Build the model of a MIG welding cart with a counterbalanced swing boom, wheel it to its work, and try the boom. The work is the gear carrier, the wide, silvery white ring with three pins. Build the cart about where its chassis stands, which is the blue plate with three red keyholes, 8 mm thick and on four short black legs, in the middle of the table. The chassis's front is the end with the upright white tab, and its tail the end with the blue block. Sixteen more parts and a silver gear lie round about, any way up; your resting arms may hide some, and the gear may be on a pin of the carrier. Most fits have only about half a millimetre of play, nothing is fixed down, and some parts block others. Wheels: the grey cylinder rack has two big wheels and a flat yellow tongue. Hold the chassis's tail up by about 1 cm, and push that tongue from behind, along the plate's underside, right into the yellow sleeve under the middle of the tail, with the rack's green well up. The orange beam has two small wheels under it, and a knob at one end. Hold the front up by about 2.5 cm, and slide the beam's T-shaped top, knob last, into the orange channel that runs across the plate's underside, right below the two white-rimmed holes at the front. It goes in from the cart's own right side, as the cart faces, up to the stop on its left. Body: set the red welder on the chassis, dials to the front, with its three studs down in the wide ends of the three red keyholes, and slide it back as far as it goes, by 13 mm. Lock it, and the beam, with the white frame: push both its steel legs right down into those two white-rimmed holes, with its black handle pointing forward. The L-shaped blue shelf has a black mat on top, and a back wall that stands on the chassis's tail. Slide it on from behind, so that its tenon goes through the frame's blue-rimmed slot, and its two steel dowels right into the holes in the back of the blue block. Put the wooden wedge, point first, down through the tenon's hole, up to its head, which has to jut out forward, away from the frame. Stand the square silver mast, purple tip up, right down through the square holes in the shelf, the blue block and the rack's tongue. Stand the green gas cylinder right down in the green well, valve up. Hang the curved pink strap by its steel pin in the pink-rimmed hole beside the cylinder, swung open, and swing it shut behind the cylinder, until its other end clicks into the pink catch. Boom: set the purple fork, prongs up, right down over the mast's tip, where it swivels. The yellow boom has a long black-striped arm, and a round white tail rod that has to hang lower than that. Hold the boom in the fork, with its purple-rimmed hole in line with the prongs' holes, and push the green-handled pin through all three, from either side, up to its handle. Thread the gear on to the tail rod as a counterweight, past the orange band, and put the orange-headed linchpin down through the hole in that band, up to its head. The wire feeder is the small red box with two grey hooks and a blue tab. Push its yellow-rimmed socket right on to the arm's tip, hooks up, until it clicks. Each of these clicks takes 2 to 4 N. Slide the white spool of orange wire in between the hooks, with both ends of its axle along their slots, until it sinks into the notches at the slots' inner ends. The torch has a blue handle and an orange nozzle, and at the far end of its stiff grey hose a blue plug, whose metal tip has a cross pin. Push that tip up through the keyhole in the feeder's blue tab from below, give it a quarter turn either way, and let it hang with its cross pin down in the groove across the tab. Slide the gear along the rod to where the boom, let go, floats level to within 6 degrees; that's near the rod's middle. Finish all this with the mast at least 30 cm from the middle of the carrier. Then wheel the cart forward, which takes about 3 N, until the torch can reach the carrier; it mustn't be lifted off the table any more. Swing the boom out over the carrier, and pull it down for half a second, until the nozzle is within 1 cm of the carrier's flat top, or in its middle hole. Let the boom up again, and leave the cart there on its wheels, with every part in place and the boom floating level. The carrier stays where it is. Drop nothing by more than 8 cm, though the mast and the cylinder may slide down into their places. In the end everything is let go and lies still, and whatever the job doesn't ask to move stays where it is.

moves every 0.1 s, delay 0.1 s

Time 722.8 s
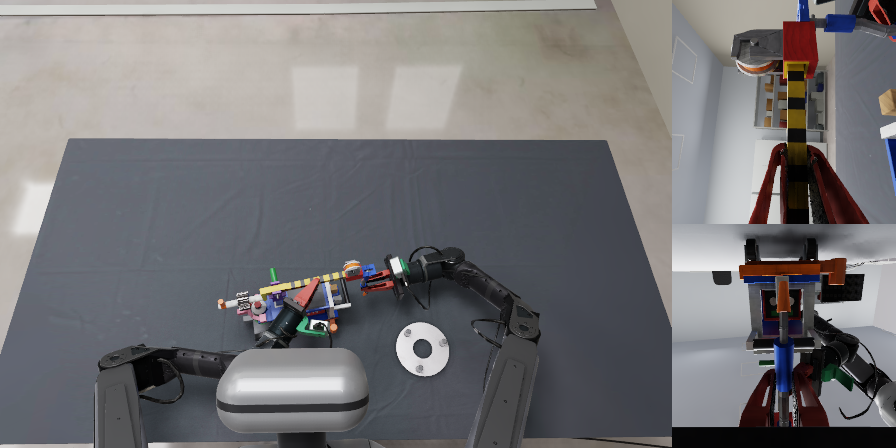C563 R521772345403500476524498403015 L494744339555499584503600499012

R500493501
R500492501
R500491501
R500491501
R499491501
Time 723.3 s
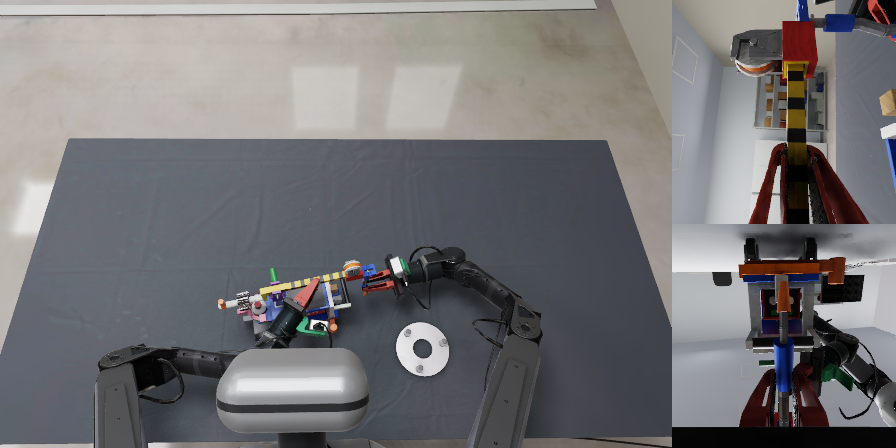C563 R521772345403500476524498403015 L494744339555499584504600499012

R499490501
R499490502
R499489502
R499489502
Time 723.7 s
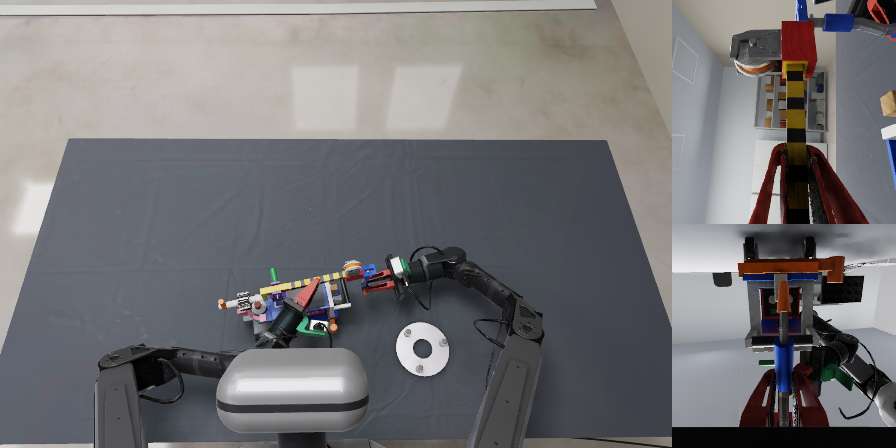C563 R521772344403501476524498403015 L494744339555499584504600499012

R500500500500500500490
R500500500
hold
R499498500
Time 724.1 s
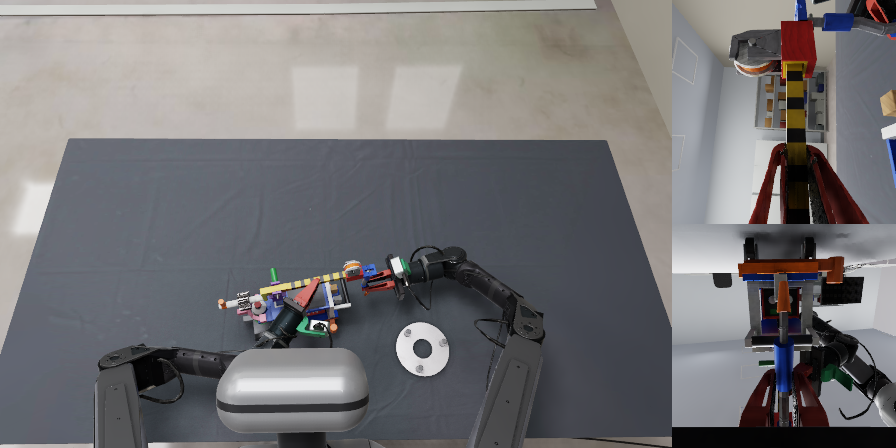C563 R521772344403501476524498403015 L494744339555499584503600499012

R499498500
R500498500
hold
R501498500
R502499500
R502499500
R501499500
hold
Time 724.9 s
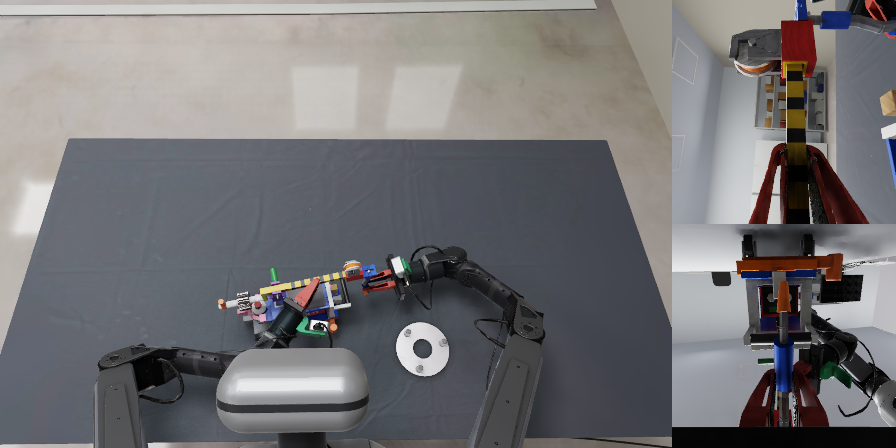C563 R522771344403500476524497403015 L494744339555499584503600499012

hold
R501499501
hold
R501498501
R501498501
R500497501
R500497500
R500497500
R500498500
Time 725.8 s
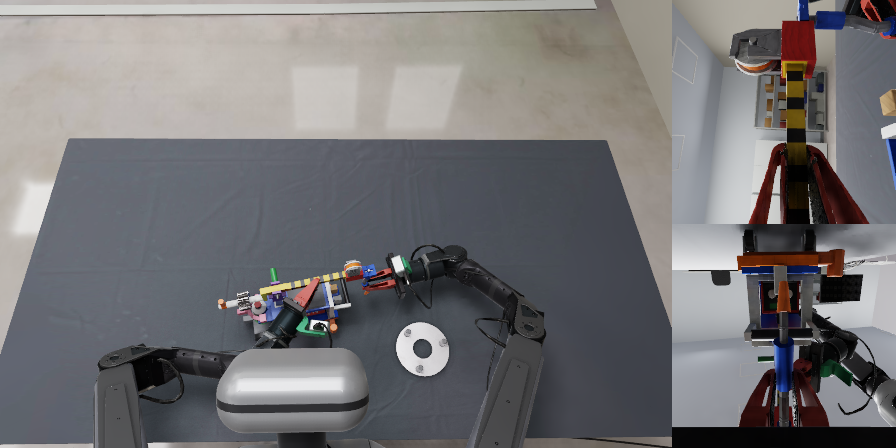C563 R522770345403500476524498403015 L494744339555499584503600499012

R500497500
R500497500
R500498500
R500498499
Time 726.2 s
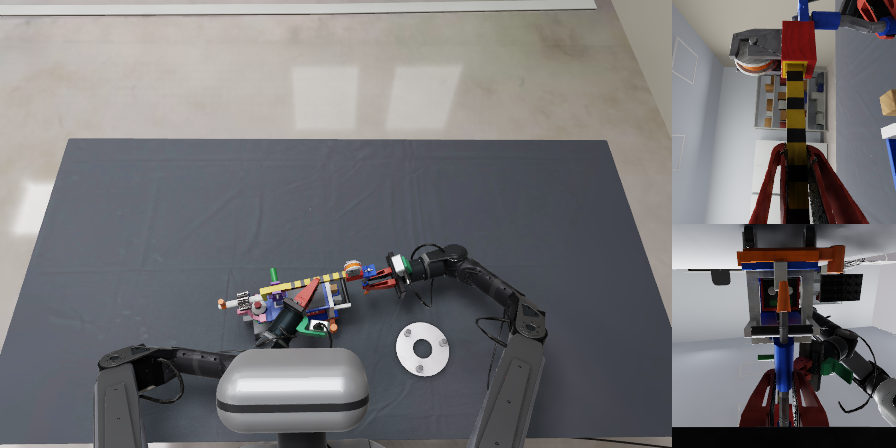C563 R521769345403500476524498403015 L494744339555499584503600499012

R500498499
R500498499
R500498500
R500497500
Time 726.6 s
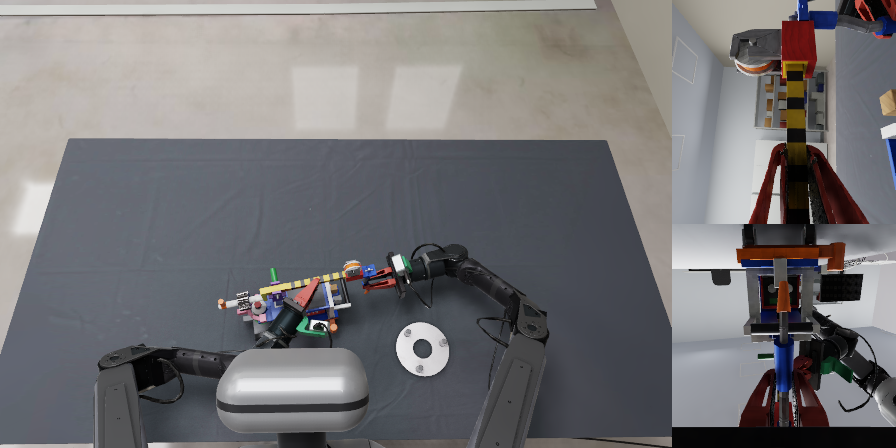C563 R521768345403500476524498403015 L494744339555499584503600499012

R500497500
R500497499
R500498499
hold
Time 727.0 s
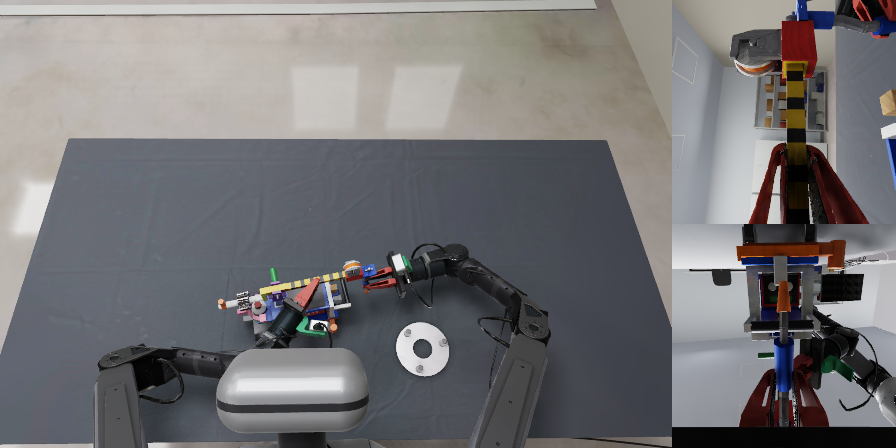C563 R522767345403500476524498403015 L494744339555499584503600499012

hold
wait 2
R499499501501508500490
R499499502501516500490
R502499499500519500490
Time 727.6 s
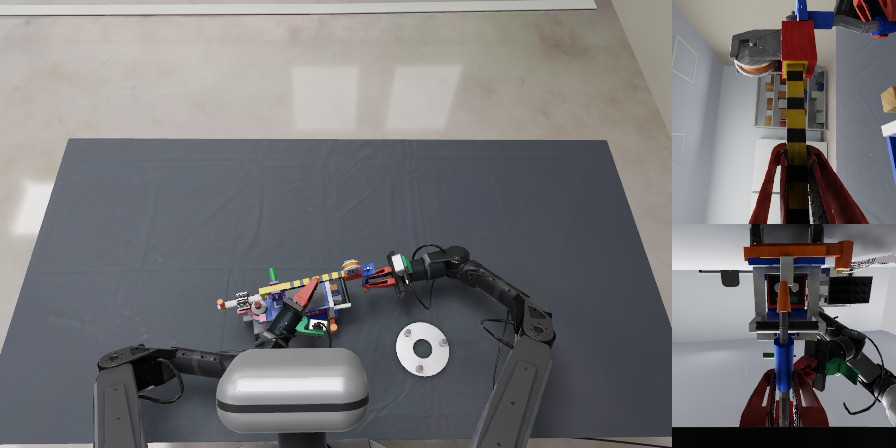C563 R521767346401501484516499401015 L493744339554499584503600499012

R504500499499520500490
R504500499500520500490
R504500499499520500490
R504500498499520500490
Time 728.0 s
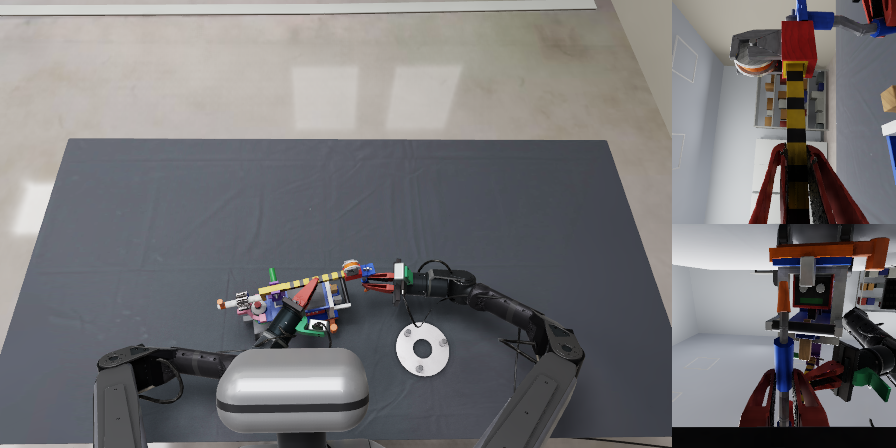C563 R521767346401502512488501401014 L493744339554499584503600499012

R504500498499520500490
R503500498499519500490
R502500498498519500490
R502500498498519501490
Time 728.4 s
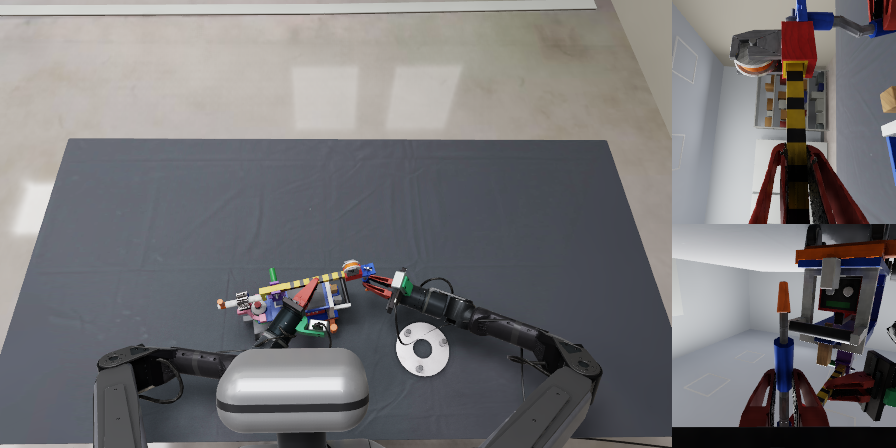C563 R522768347408502540460504408014 L493744339554499584503600499012

R501500497498519502490
R501500497498512502490
R500499497498505502490
hold
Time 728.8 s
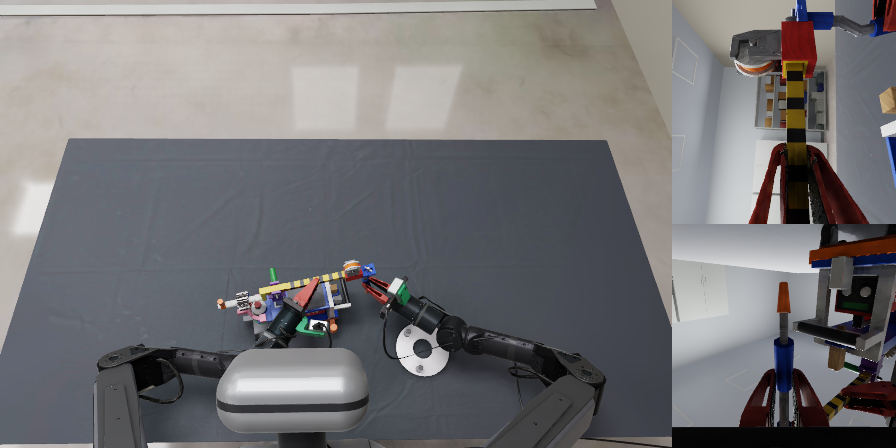C563 R522768347418503557443502418014 L494744339555499584503600500012

hold
hold
hold
hold
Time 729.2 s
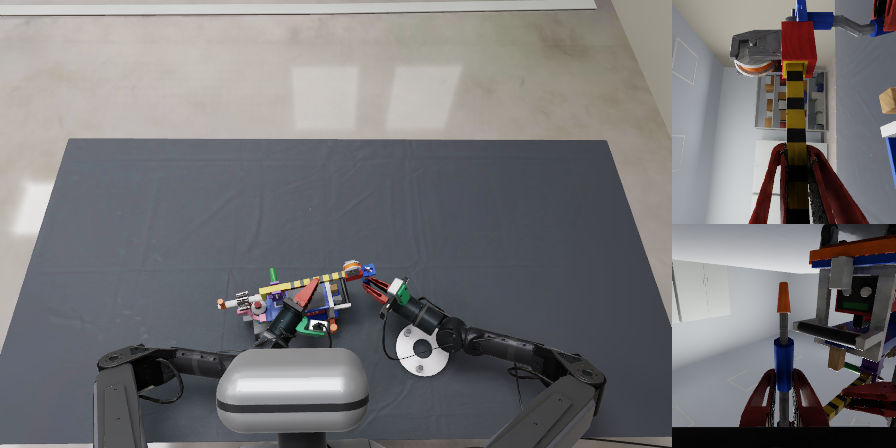C563 R522768347418503558442502418014 L494744339555499584503600499012

hold
hold
R500500501501507500490
R501500502501514499490
R499501499498517501490
